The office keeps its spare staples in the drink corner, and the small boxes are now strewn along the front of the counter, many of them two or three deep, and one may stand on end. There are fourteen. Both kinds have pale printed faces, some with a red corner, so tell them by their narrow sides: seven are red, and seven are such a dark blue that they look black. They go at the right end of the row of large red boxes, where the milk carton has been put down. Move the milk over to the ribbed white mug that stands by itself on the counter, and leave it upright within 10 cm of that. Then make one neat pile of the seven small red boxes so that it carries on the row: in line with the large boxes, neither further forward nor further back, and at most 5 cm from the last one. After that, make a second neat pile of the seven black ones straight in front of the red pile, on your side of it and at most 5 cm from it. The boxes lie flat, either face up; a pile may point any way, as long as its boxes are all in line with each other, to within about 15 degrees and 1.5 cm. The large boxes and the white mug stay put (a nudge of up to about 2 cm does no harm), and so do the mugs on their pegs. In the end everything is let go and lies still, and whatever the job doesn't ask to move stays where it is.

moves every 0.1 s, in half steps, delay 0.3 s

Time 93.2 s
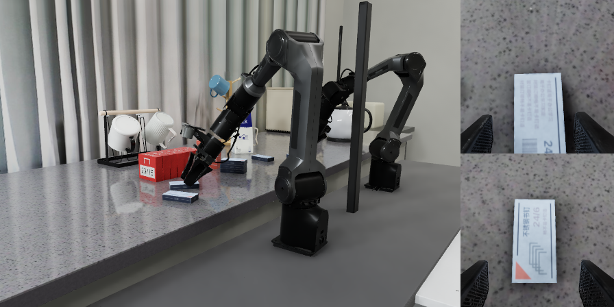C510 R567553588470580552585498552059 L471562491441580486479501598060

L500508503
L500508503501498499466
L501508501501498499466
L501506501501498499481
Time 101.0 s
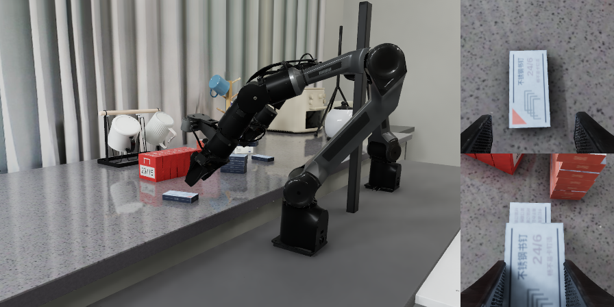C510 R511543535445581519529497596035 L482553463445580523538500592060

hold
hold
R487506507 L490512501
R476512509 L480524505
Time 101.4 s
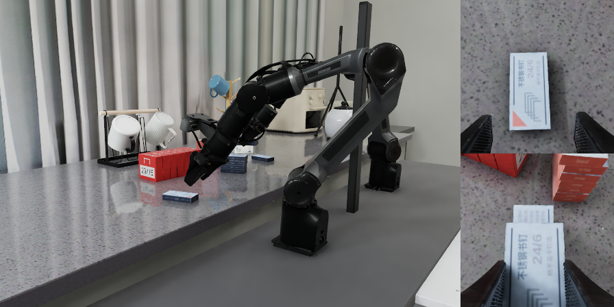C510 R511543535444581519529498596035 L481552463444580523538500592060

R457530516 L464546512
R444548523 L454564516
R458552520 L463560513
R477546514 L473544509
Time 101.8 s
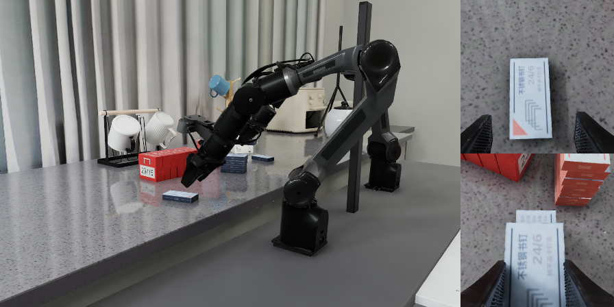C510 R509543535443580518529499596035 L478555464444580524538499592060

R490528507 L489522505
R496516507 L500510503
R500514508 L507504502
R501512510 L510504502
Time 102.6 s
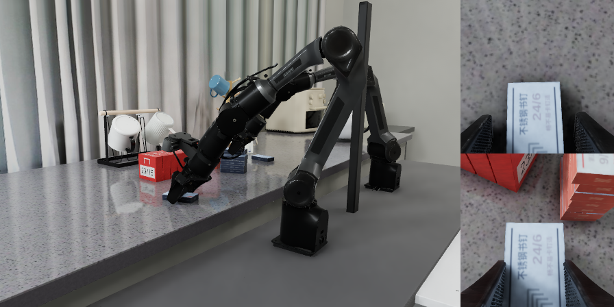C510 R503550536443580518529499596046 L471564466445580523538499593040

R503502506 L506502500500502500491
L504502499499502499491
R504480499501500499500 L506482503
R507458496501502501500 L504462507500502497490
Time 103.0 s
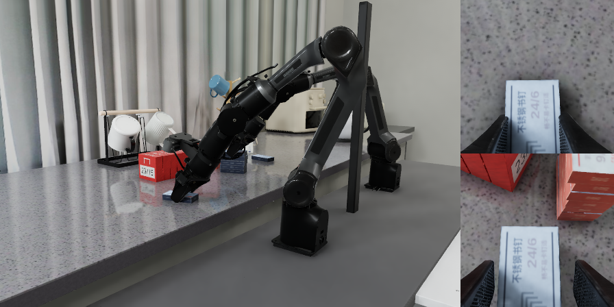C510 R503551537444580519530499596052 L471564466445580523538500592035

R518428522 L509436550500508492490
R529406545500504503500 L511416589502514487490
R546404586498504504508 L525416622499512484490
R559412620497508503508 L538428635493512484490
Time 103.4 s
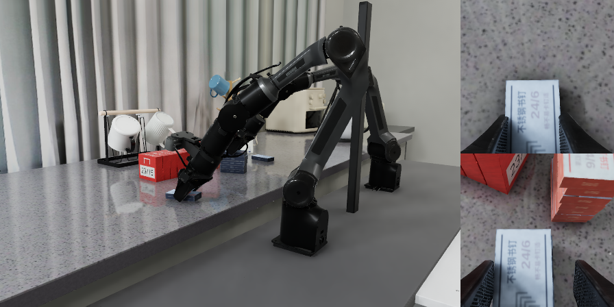C510 R504547539444581521531497595052 L474561469449582524540498592035

R576436638496508501500 L552444641489506488490
R586458639496506498500 L559450640487502495490
R594476631497506500500 L569452636490494504490
R596484621496506504500 L573452632493492510490
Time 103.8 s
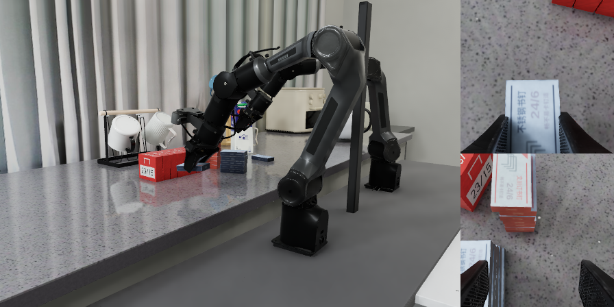C510 R514530560444580523536498593059 L481548494459587526549497587035

R603494612496506507500 L583454625498486516490
R609502603497506508500 L589454620502484520490
R617514591498508510500 L586466605507480521490
R618522581498512513500 L580476593511478523490
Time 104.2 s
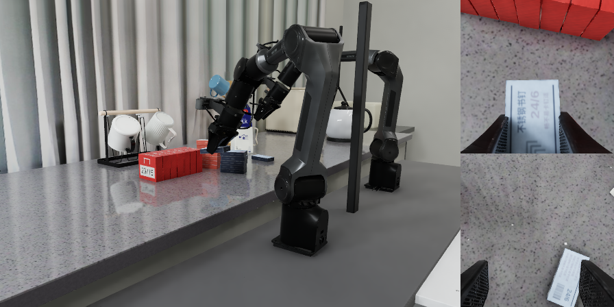C510 R531526581445580526541499591059 L494543516457587523548501588035

R621532570501514516500 L551488562508478520490
R624540561504516516500 L525494537505480517490
R615548545507518516500 L497486511500486514490
R605554535507520516500 L482478495497490514490
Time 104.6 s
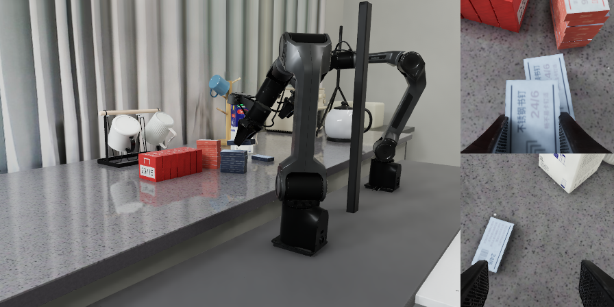C510 R556528597444577532549499587059 L512542534450583523540499592035

R569546523504516513500 L478472488497494514490
R539534515503512511500 L478470488500496514490
R504518510498506510500 L478470488500496514490
R487510507497502508500 L476470487498496513490
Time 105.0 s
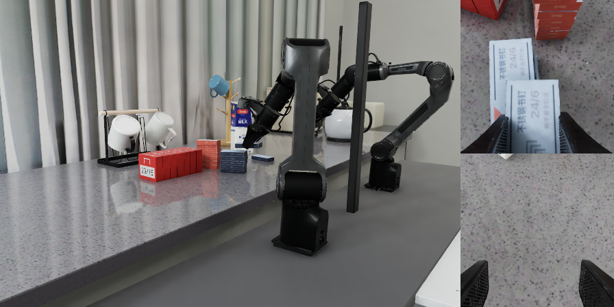C510 R579535604445571543558497581059 L514544537448583521536498593035

R477508505494500508500 L479474490498498510490
R474508505493500507500 L487480493500498508490
R476508506493502507500 L493486496
R476508506493502507500 L494490497
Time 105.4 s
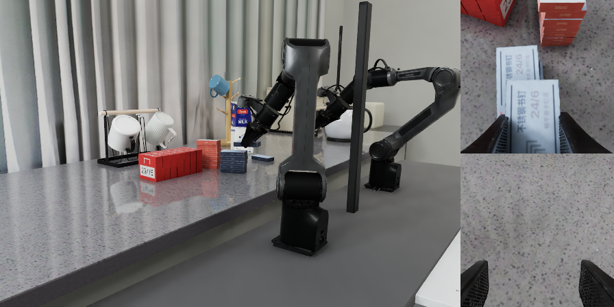C510 R583537604444569546560495580059 L513543537445581519534501594035

R480506505493502507500 L499494499
R486508502494500503500
R493506501
R499504501
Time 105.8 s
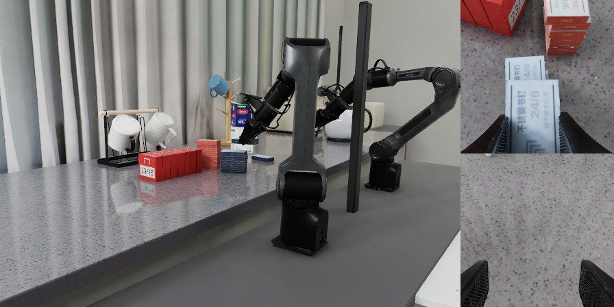C510 R581536605442568546560498580059 L511541536443580519534502594035

hold
hold
hold
R482508495492502497500 L490504504
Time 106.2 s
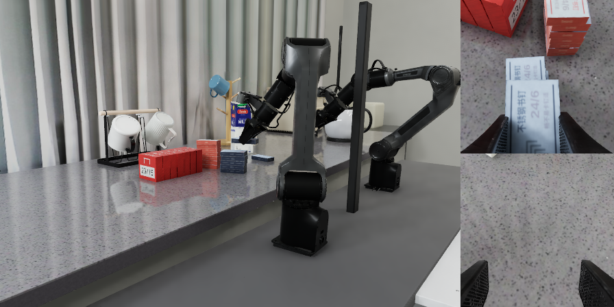C510 R580537605442568544560499580059 L511541536443580520534502594035

R462516489485502493500 L477508508500498500490
R417530474476508484500 L457520510499494499490
R385538463475512477500 L442532517499492499490
R366544446484516477500 L454540516499494499490
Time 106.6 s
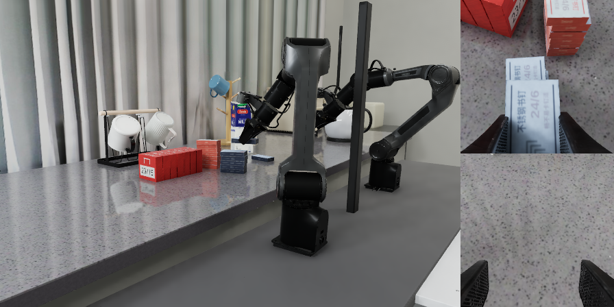C510 R577539604443571541561502580059 L511541536443580519534501594035

R362544436495520480500 L473540512
R375532426507518490500 L488528508
R389524424514516498500 L496522504
R425508444517512503500 L499518501
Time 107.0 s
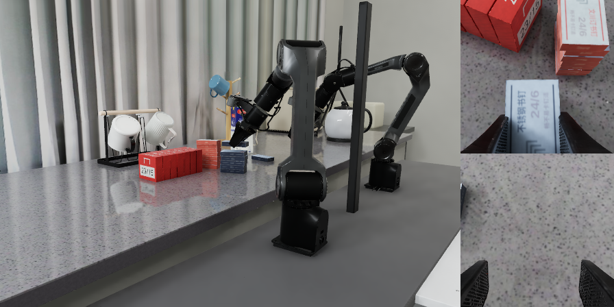C510 R554549595456584533565504576059 L503544537442580517529501596035

R454494466518510505500 L497516500
R486480494517508503500 L497518500497500500518
R503472511514506500500 L497514500499500499518
R512468522514504500500 L499508499499500499511
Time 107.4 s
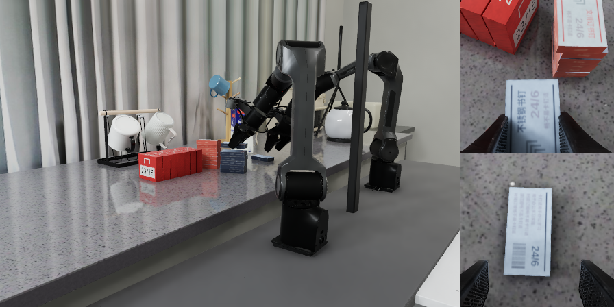C510 R536556580458583537569503572059 L503545538442580517530501595035

R518468524514504498500 L499504499
R519468523514504498500
R518468524514504498500
R515472519511504500500 L506480500500508500500
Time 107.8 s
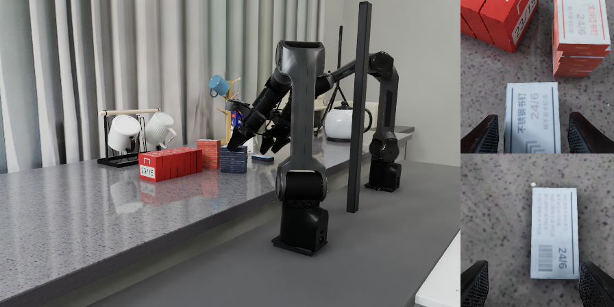C510 R535557579458582538570502572059 L503546538442580517530501595052

R510478513508502500500 L510456502501516501500
R507486507 L499432479501528499500
R504494504 L487410457503536494500
L460426411500540492509
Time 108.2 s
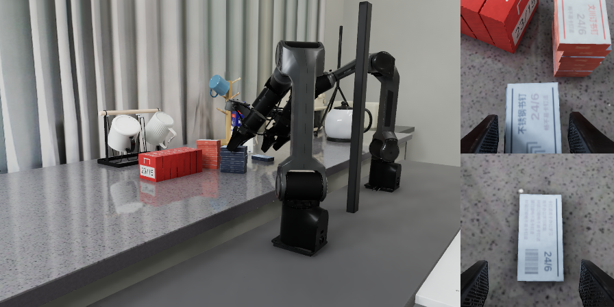C510 R536554581459581543571499571059 L503544538443580519535503594052

L442452378499542487509
L438482360503538489500
L444496357510536493500
L457504365520528503500
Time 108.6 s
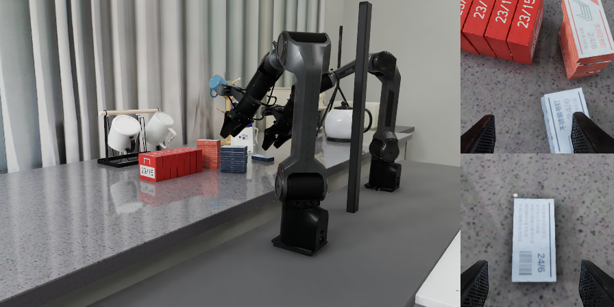C510 R537553582459580543571498570059 L494534520452583527552502585060

L464508375527522511500
L470506393529512522500
L471502409529504530500
L475494444525498529500
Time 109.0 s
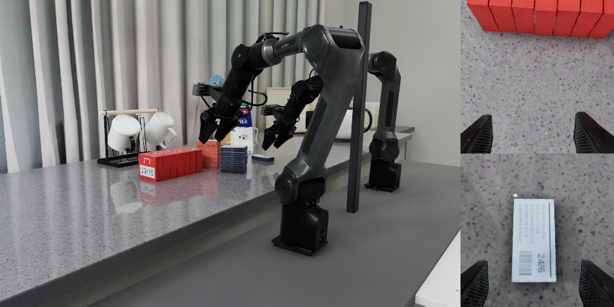C510 R537553582459580543571498571059 L487537491456582536562500578060

L475488468522494526500
L479482498519494517500
L480480514518496510500
L480480522517496506500
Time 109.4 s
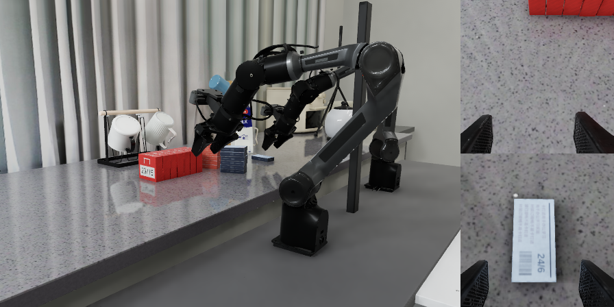C510 R537553582459580543571498571059 L485539477447574541564504577060

L481480524517496503500
L481480524517494503500
L481480524517494503500
L484484521516496502500
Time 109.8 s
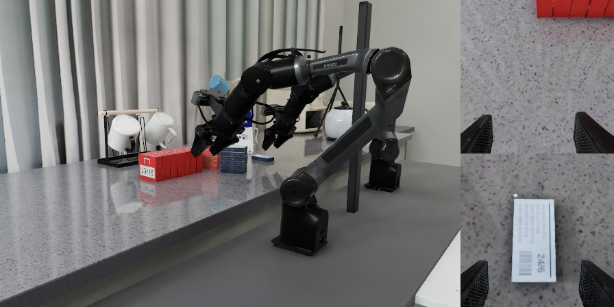C510 R537553582459580543571498571059 L485539476445573541564505577060

L490488515511496500500
L493492510507498499500
L496496504
L497498503
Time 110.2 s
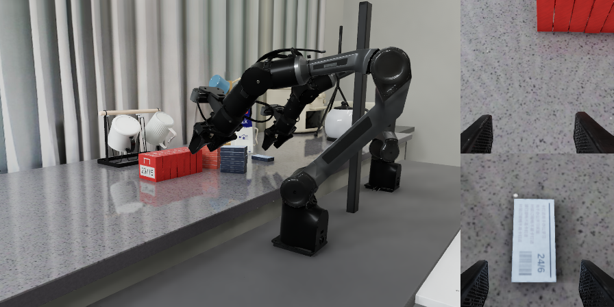C510 R537553582459580543571498571059 L484537479443569545562501578060

hold
hold
hold
hold
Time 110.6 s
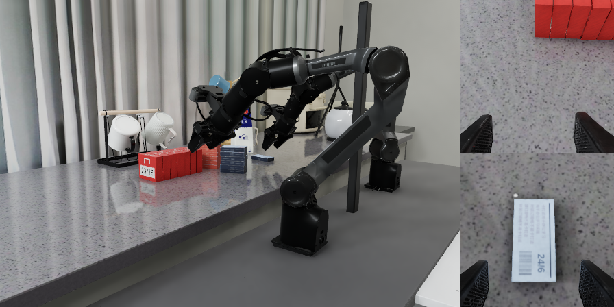C510 R537553582459580543571498571059 L483537479443568545562500578060

R493512507
R486524514
R472548529499498501500
R461568540
R467564535
R478554524
R490532512
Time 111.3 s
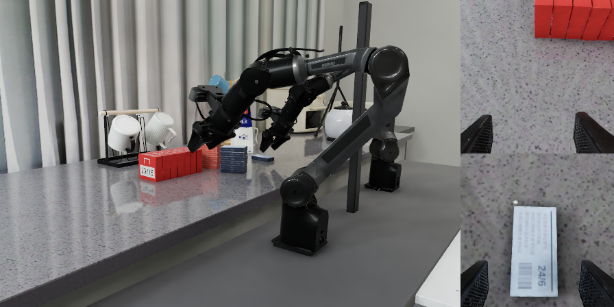C510 R533558586458580543570497572059 L483536479443568545562500578060

R498520507
R503512503
R504510502
R504510502497502500466
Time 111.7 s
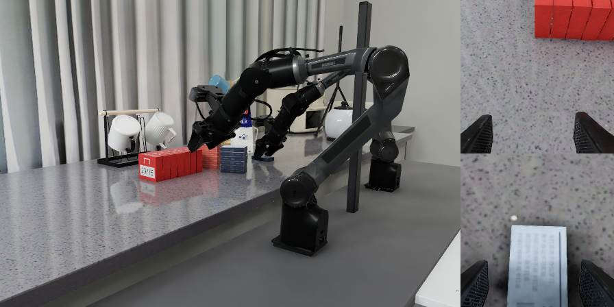C510 R530563588458580543569497572059 L483536479443568545562500578060

R506510503497502500466
R504510502497502500480
R504508502499502499494
R504508502499502499494
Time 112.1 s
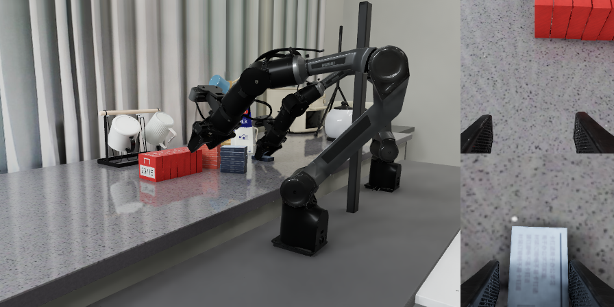C510 R529563588457580543569498572032 L483536479443568545562500578060

R504508502499502499494
R504482499499500499504
R502458496499498499500
R487422454499486499500
R468386414500476500500
R452374371500464503500
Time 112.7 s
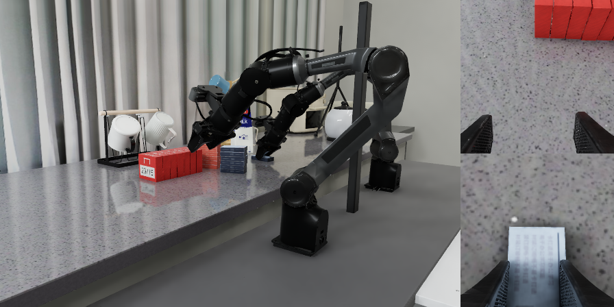C510 R530563588458580542569498573032 L483536479443568545562500578060

R444380346498458504500
R443398333498456504500
R442410329498456504500
R443442333500458503500
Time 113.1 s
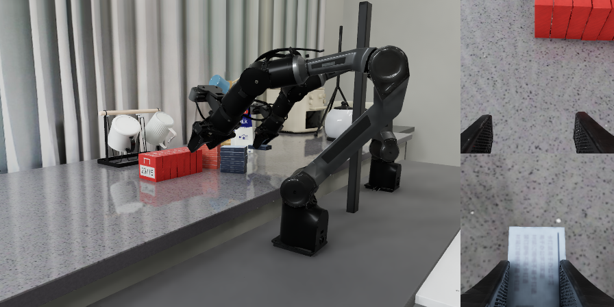C510 R524547573454581536557497582032 L483536479443568545562500578060

R445462337499460501500
R459484376499470501500
R473496410498478504500
R486490450497488506500
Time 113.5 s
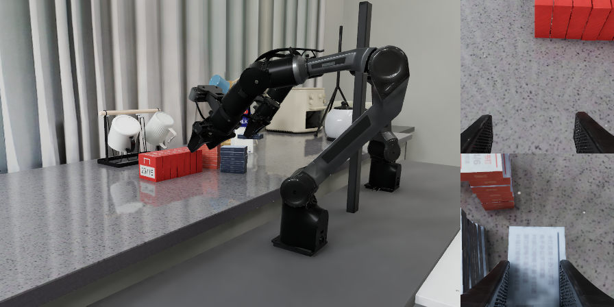C510 R513539543447582523536497593032 L483536479443568545562500578060

R491478470497492508500
R491468479496494510500
R491466479496494510500
R491466481496494510500
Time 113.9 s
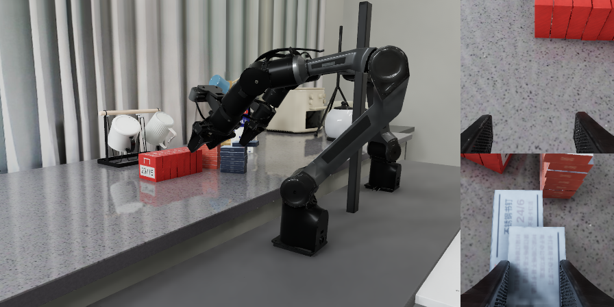C510 R512543537448583521531495595032 L483536479443568545562500578060

R492466480496494510500
R493472484497494508500
R496478487498496507500
R497482494497498506500
R499486499
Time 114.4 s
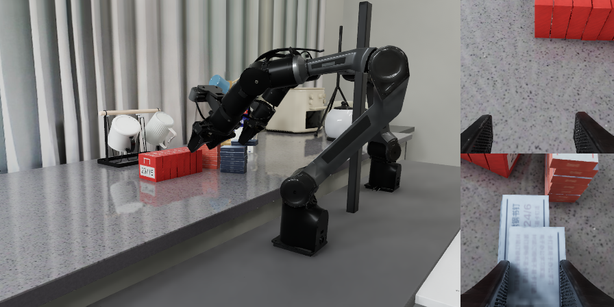C510 R511541535446582520529496596032 L483536479443568545562500578060

R499492501
hold
hold
hold
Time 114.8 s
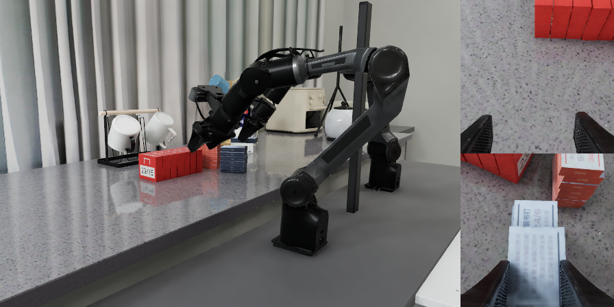C510 R510539535444581518528498596032 L483536479443568545562500578060

R489502505
R477502508
R460510513
R449526519503502497500
R463538516
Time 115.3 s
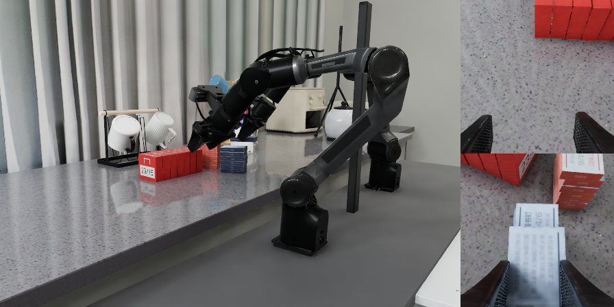C510 R509538535443580518528499596032 L483536479443568545562500578060

R481540509
R493526504
R497516503
R501514504
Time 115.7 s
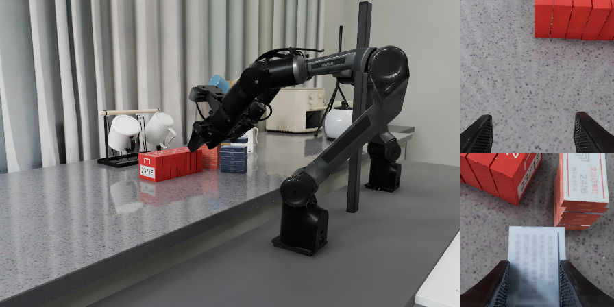C510 R503541537444581519529498596032 L483536479443568545562500578060

R501514504
R501514504500502497521
R501514504500502497521
R501512504500502497511
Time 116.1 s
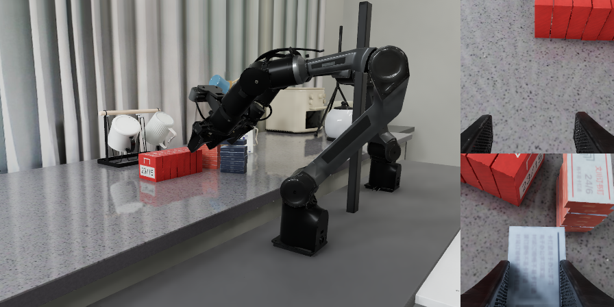C510 R502542536443580518528498596036 L483536479443568545562500578060

R501512504
R500508503
R501504501
R507480499501500501500
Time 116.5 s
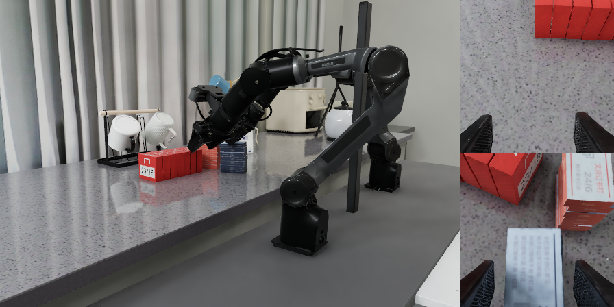C510 R502543537444581518529498596052 L483536479443568545562500578060

R513458496501500504500
R538438505501498507500
R563420514503494511500
R594434532505490514508
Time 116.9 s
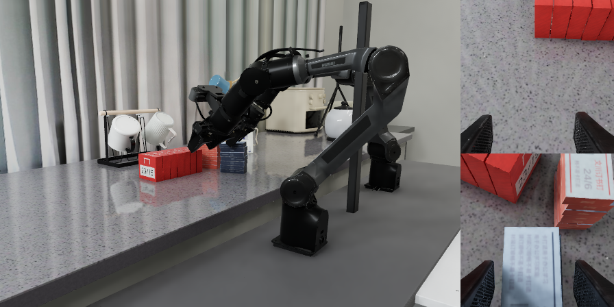C510 R503543537445581519529498596052 L483536479443568545562500578060

R609456545505486514508
R619482555504484516500
R622496561504482516500
R619506567504482516500
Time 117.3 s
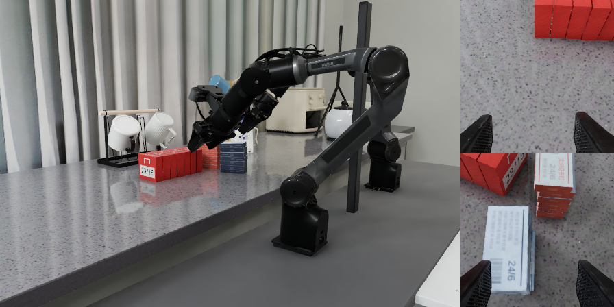C510 R517533542439577518526499597059 L483536479443568545562500578060

R612512565505482514500
R579514546505486511500
R552514525503488506500
R520512506501492501500
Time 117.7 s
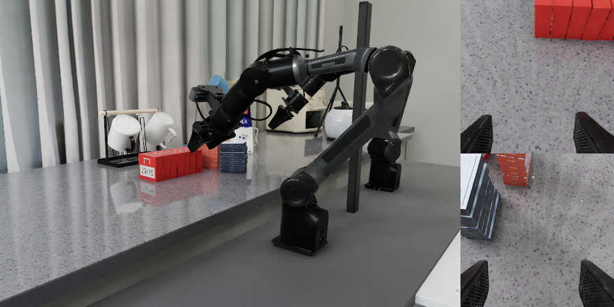C510 R539531555431571513518500598059 L483536479443568545562500578060

R502512496501494499500
R492512491
R489512491
R489512491
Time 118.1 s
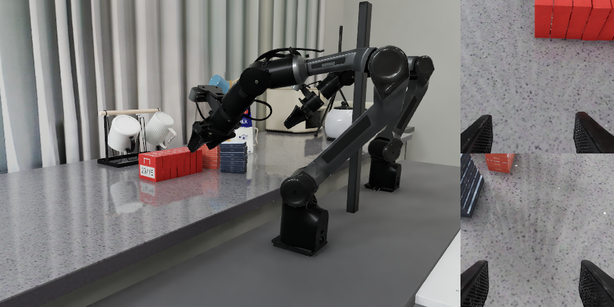C510 R547531559428568512515499599059 L483536479443568545562500578060

R489512491
R490512493
R493512493
R496508496
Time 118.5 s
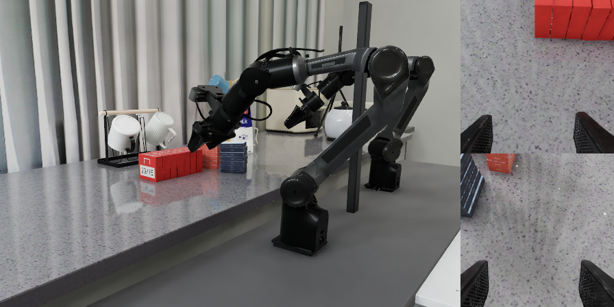C510 R547532559427568511514499599059 L483536479443568545562500578060

R497504497
hold
hold
hold
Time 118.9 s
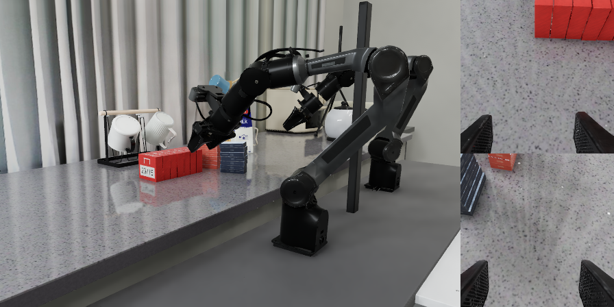C510 R546533558428569511513498599059 L483536479443568545562500578060

hold
hold
hold
hold
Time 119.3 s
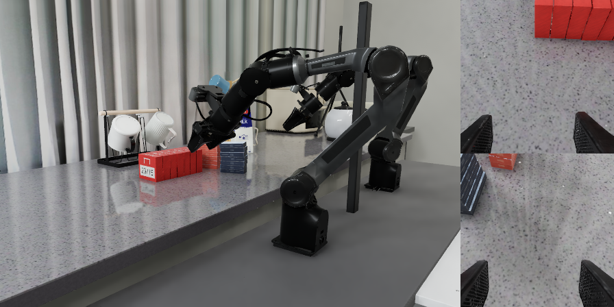C510 R546533558429569511513498599059 L483536479443568545562500578060

hold
hold
hold
hold
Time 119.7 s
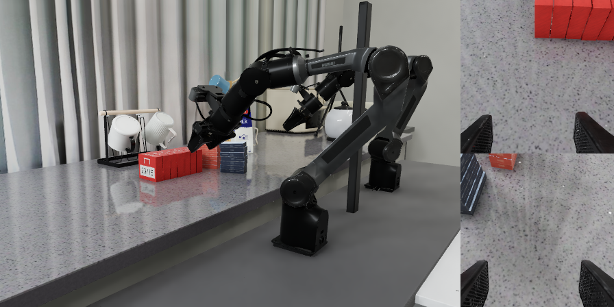C510 R546533558429569511513498599059 L483536479443568545562500578060

hold
hold
hold
hold
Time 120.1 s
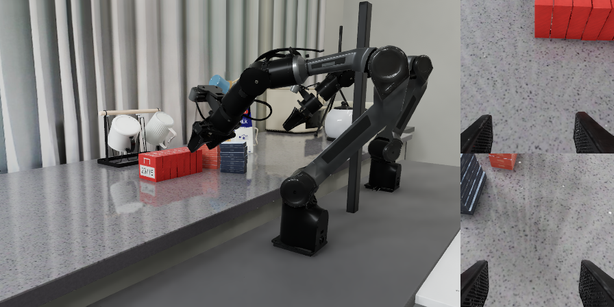C510 R546533558428569511513498599059 L483536479443568545562500578060

done
